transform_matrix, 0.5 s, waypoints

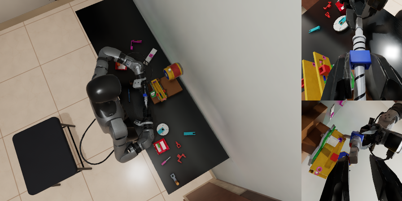R 187 -57 122, 38 92 0, -53 22 82, 27. L 213 19 132, -14 -84 -53, -84 38 -38, 26. Camera 87 -322 1257, 12 25 -96, 90 -44 0
right matrix: -0.757 -0.530 0.383 0.187 0.314 0.218 0.924 -0.057 -0.573 0.819 0.001 0.122; gripper: 0.027
left matrix: -0.524 -0.840 -0.140 0.213 -0.393 0.384 -0.836 0.019 0.756 -0.383 -0.531 0.132; gripper: 0.026

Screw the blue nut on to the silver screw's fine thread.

right matrix: -0.746 -0.535 0.397 0.186 0.373 0.158 0.914 -0.056 -0.552 0.830 0.082 0.116; gripper: 0.018
left matrix: -0.528 -0.837 -0.143 0.213 -0.390 0.388 -0.835 0.018 0.755 -0.385 -0.531 0.132; gripper: 0.000
